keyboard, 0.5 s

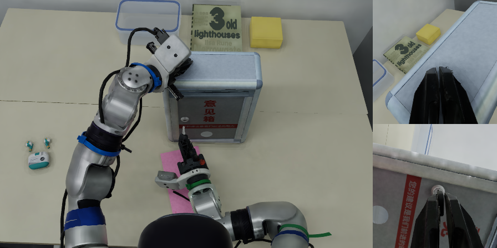R -8 728 356, -28 8 96, -23 -97 1, 5. L 3 574 461, 63 41 66, 61 26 -75, 0. Camera 870, 0 88 48, 100 0 0

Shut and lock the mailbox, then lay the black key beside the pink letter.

R> d20 f15 s23 k7 q6 x5 L> a9 r33 s4 l1
